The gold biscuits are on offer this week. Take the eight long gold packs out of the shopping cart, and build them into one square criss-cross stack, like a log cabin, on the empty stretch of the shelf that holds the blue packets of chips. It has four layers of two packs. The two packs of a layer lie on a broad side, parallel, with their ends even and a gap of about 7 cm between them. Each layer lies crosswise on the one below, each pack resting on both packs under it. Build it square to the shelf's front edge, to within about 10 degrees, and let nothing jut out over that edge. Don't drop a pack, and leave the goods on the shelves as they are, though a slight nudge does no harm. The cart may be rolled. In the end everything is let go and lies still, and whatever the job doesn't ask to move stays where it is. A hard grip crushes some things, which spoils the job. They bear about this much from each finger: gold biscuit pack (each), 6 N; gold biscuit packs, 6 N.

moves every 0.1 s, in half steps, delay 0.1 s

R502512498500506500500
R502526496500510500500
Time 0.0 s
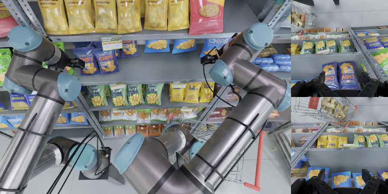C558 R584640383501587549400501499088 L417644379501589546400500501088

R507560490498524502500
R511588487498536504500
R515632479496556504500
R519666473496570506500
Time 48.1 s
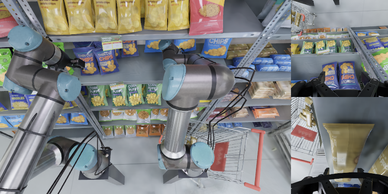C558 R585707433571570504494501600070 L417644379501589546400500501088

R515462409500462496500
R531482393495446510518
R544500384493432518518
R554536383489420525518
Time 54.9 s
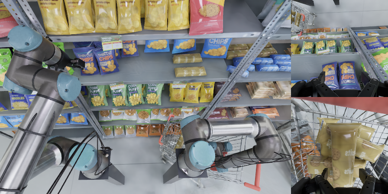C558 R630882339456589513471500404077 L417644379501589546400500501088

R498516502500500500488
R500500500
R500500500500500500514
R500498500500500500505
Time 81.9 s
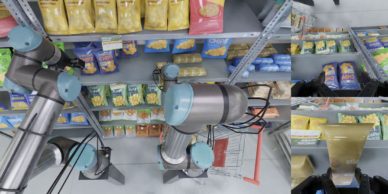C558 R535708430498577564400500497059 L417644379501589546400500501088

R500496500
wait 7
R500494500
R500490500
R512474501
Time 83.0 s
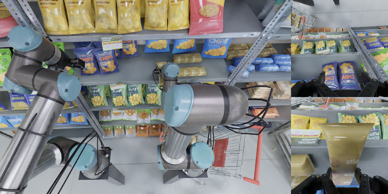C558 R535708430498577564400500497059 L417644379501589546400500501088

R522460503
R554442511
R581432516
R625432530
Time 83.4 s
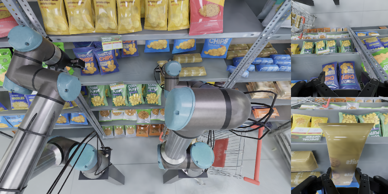C558 R538702431498577564400500497059 L417644379501589546400500501088

R660436542
R693452558
R717468569
R728482578500498500500
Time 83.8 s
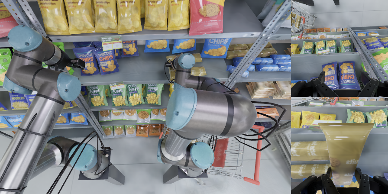C558 R558695437498577564400500497059 L417644379501589546400500501088

R734494584
R716504585
R698508584
R656514574
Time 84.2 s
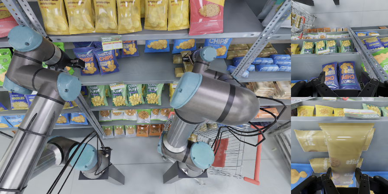C558 R584694447498577564400500496059 L417644379501589546400500501088

R623518566500498500500
R582520550
R550520537
R527518523
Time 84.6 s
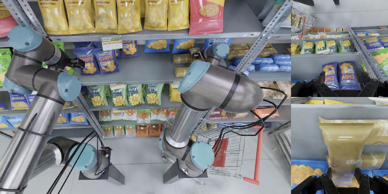C558 R598696454497577564400500496059 L417644379501589546400500501088

R513516513
R508510508
R504508504
R502506502
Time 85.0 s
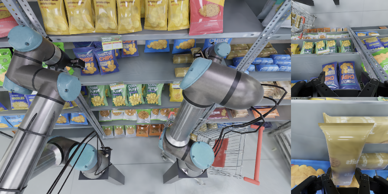C558 R599697456497577564400500495059 L417644379501589546400500501088

R502504502
hold
hold
hold
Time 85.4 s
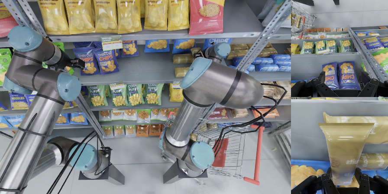C558 R600698456497577564400500495059 L417644379501589546400500501088

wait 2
R500500498500500500511
R500500498500500500511
R500500498500500500511
R500500498500500500511
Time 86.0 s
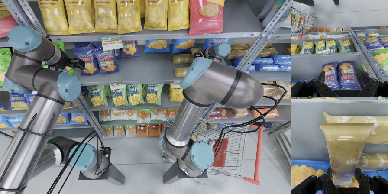C558 R600698456497577564400500495063 L417644379501589546400500501088

R498496494500500500508
R499494488
R499488472
R500484456500498500500
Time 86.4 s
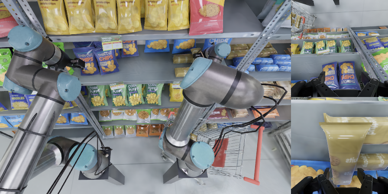C558 R600697455497577564400500495070 L417644379501589546400500501088

R502482424496490500518
R503482396494484500517
R505496364488470497517
R506508340486458497517
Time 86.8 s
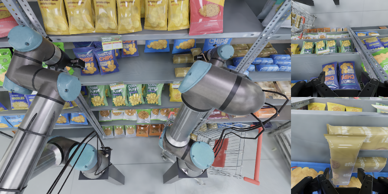C558 R600695446494578563400500491077 L417644379501589546400500501088

R511540324482444495511
R515566319482434493500
R523604325482426491500
R526632335484420491500
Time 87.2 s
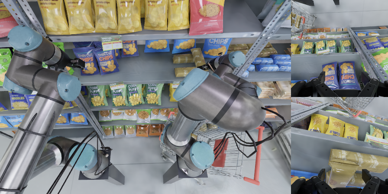C558 R602701425483583553405501468088 L417644379501589546400500501088

R532658347486416491500
R535674356488412491500
R539688362488412491500
R541694364489410489500
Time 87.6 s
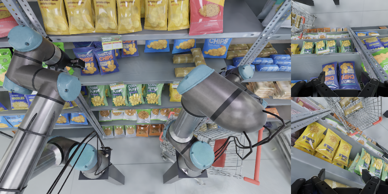C558 R607720407470587540423502437088 L417644379501589546400500501088

R541698366491410490500
R541698366491410490500
R541700370490410492500
R540702374492410492500
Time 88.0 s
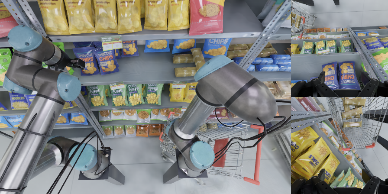C558 R612744391463590523451502413088 L417644379501589546400500501088

R540706380494410492500
R538710386498410492500
R535714394502410494500
R533718400504408494500
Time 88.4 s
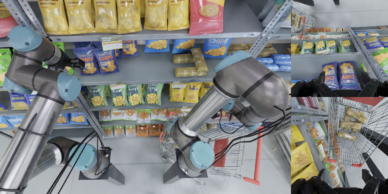C558 R617769377461592507487502401088 L417644379501589546400500501088

R531720405506408496500
R533722410508408494500
R531724411508406496500
R531724411508406496500
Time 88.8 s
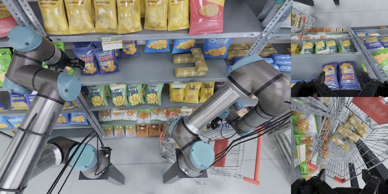C558 R622795366463593495525505403088 L417644379501589546400500501088

R530720413508408496500
R530716413508410496500
R526696421506420496500
R524676431506428496500
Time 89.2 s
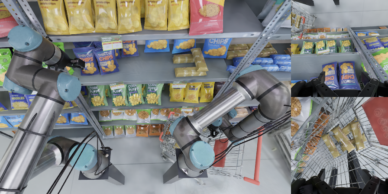C558 R626821355468594485560507420088 L417644379501589546400500501088

R517638445504444496500
R514606459504458498500
R507568472502472498500
R505540484500484500500
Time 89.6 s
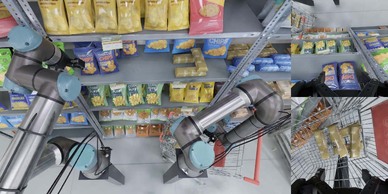C558 R628836350473594480575508434088 L417644379501589546400500501088

R503522490500492500500
R500512496
R500506498
R500504498
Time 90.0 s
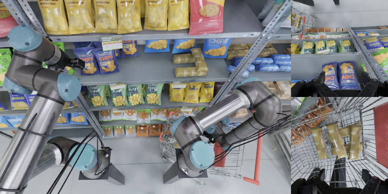C558 R628840348474594479578508438088 L417644379501589546400500501088

hold
hold
hold
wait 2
R504512496498500502489
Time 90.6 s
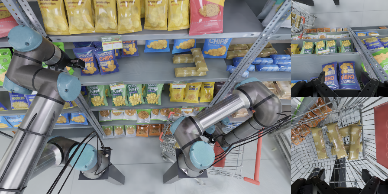C558 R628840348474594479578508438088 L417644379501589546400500501088

R510524491498498504489
R523560477493496510489
R536590466491494516490
R550626453487492521493
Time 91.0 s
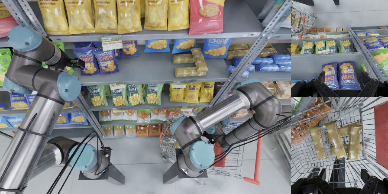C558 R630844346472593477579508439076 L417644379501589546400500501088

R561654443485492525500
R559668443485492525500
R555676445487492523500
R540662458489494517500
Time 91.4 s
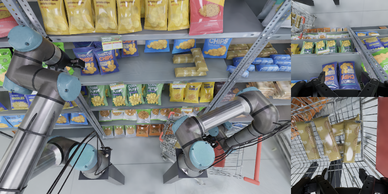C558 R637863340464589471580513441076 L417644379501589546400500501088

R528648469493496514500
R517616481496496508500
R509588488498498506500
R504558494
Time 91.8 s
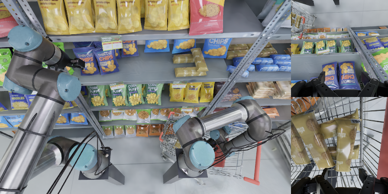C558 R641880337460586467580515442076 L417644379501589546400500501088

R500534498
R500518500
R498508500
hold
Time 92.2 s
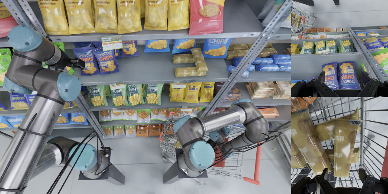C558 R641884336460585467580516442076 L417644379501589546400500501088

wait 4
R500508500498502498500
R498516500
R496534500496506498500
R492550500494508498500
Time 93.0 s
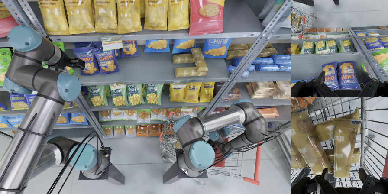C558 R640885336460585467580515442076 L417644379501589546400500501088

R492562500494508498500
R490568501496506498500
R492558502
R492548502
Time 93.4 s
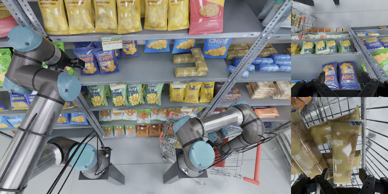C558 R639892336459585466578513439076 L417644379501589546400500501088

R494532502498502498489
R496518500498502500489
R498510500498500500483
R500506500500500500483
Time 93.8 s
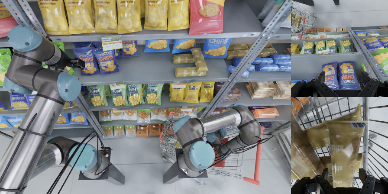C558 R639896336459585466578513438072 L417644379501589546400500501088

R500502500500500500487
R500502500500500500494
hold
hold
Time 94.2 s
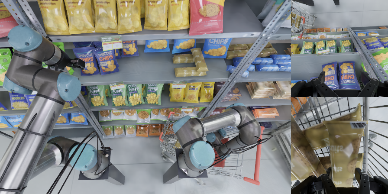C558 R639896336459585466578513438059 L417644379501589546400500501088

hold
R500502500
R498506500
R498506500
R498504500
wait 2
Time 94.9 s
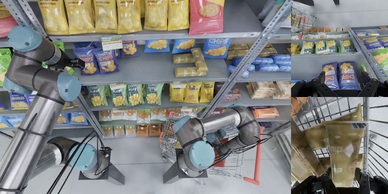C558 R639897336459585466578513438060 L417644379501589546400500501088

hold
R500504500
R500506500
R500506500
R500504500
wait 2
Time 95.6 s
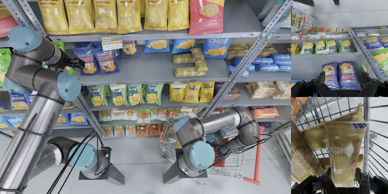C558 R639898336459585466578513438060 L417644379501589546400500501088

hold
R502502500
R502506500
R502506500
R502504500
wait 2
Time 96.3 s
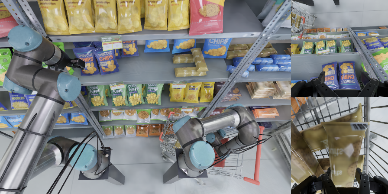C558 R639899336459585466578513438060 L417644379501589546400500501088

hold
hold
R500502500
R498506500
R498506500
R498504500
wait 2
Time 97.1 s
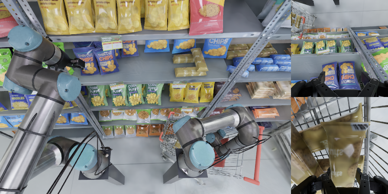C558 R638899336459585466578513438060 L417644379501589546400500501088

hold
R498504500
R498506500
R498506500
R498506500
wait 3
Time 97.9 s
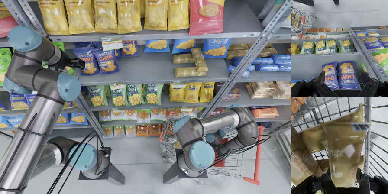C558 R638900336459585466578513438060 L417644379501589546400500501088

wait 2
R500494500
R500488500
R500486500
R500484500
R506488502
R506490502
R506494502
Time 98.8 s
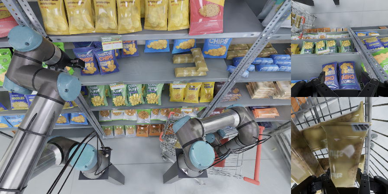C558 R638899336459585466578513438060 L417644379501589546400500501088

R506494502
R506496502
R504496502
hold
hold
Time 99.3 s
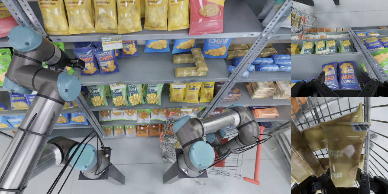C558 R638898336459585466578513438060 L417644379501589546400500501088

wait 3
R500506500
R500512500
R500514500
R496516498
R494514498
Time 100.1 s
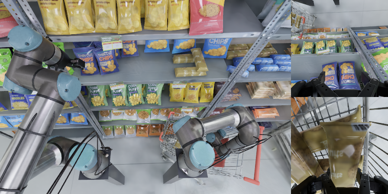C558 R639899337460585466578513438060 L417644379501589546400500501088

R494510498
R494508498
R494506498
R494504498
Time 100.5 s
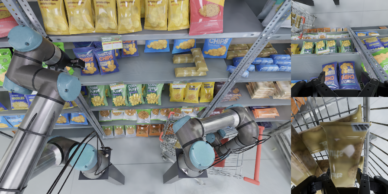C558 R639900337460585466578513438060 L417644379501589546400500501088

R496502498
R496502498
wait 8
R498502500
R498504500
hold
hold
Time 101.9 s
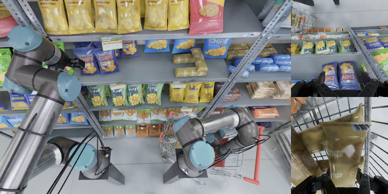C558 R638900336459585466578513438060 L417644379501589546400500501088

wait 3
R500492500
R502486500
R504468500
R508450500
R510420505500506498500
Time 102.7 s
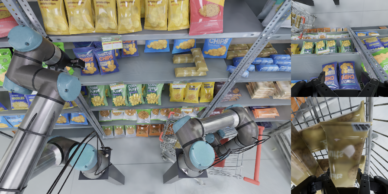C558 R638899336459585466578513438060 L417644379501589546400500501088

R506396506500512498500
R495364512498524500500
R485340517496536500500
R471314527494552500500
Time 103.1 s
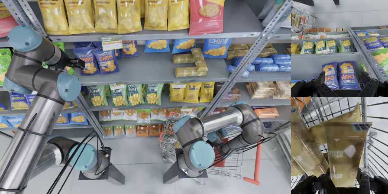C558 R637886337457584468574513434060 L417644379501589546400500501088

R458296536492564500500
R450284547490574499500
R445276557490580499500
R444272569490584497500
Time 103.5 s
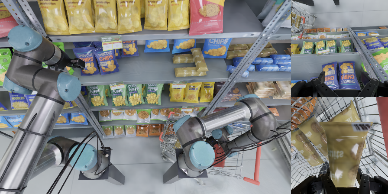C558 R632862341450583478553510416060 L417644379501589546400500501088

R444270577490586497500
R446270583488588495500
R448270585488588495500
R447268587490586495500
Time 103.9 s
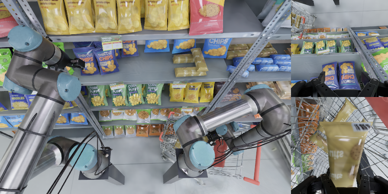C558 R625835351445583493520505402060 L417644379501589546400500501088

R447268587490584495500
R448266585492580496500
R446264583492578496500
R444262579494574496500
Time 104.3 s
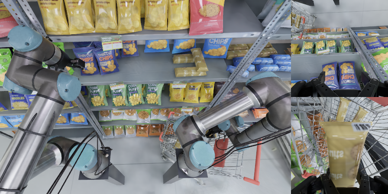C558 R619807361447585509486501401060 L417644379501589546400500501088

R444262575494570496500
R442262573496566496500
R442262571496564496500
R440266569498562496500
